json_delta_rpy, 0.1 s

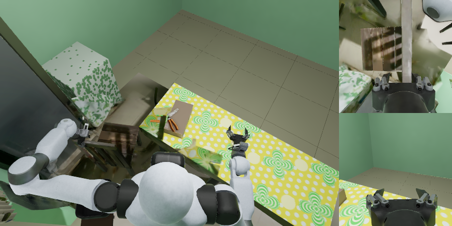R 493 -415 875, 94 -19 -28, -20 -98 2, 90. L 401 572 718, 14 0 -99, -99 8 -14, 61. Camera -102 -11 1965, 52 3 -85, 5 -100 0

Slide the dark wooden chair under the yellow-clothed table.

{"right": {"position": {"x": -0.3, "y": 1.2, "z": -0.6}}, "left": {"position": {"x": 12.5, "y": 4.4, "z": 1.1}, "rotation": {"roll": 0.2, "pitch": 0.0, "yaw": -1.4}, "grip": 0.66}}
